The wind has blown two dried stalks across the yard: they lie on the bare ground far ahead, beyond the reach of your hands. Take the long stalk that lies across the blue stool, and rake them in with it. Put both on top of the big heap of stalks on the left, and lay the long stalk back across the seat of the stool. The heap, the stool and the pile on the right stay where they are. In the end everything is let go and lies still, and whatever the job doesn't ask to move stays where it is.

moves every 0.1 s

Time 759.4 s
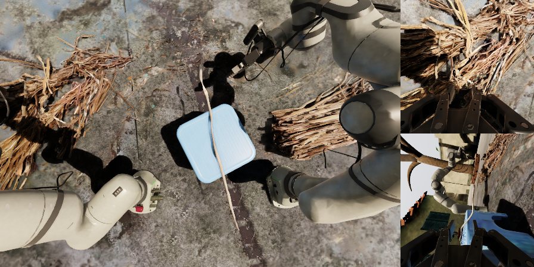C585 R536642324419505442495599515043e610573270 L300657303508600496599493514041e387562234

hold
hold
hold
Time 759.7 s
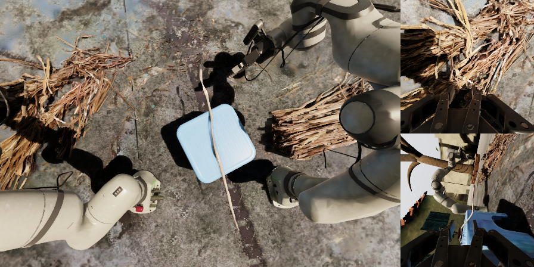C585 R536642324419505442495599515043e610573270 L300657303508600496599493514041e387562234

done
